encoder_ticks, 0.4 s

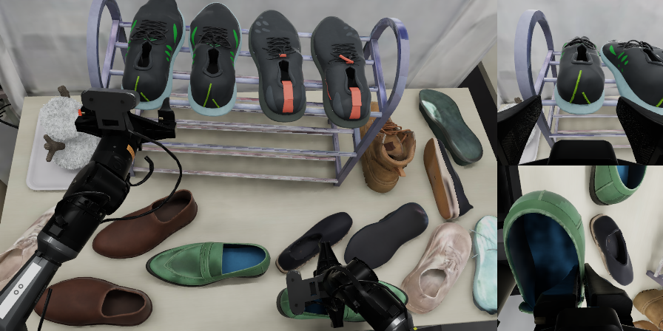R joints 30 58 -36 -8 63 -61, 149 -235 149, 19 1 -98, 98 8 19, 6. L joints -31 89 -87 39 36 -44, 431 129 411, 92 -12 -38, -11 -99 4, 99. Camera -3 6 1046, 43 -10 -90, -5 -99 9
2389,2703,1640,1961,2769,1353,6,1695,3056,1058,2490,2457,1545,99

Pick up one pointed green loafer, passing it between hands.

2398,2687,1608,2049,2671,1398,0,1707,3043,1081,2387,2463,1500,100
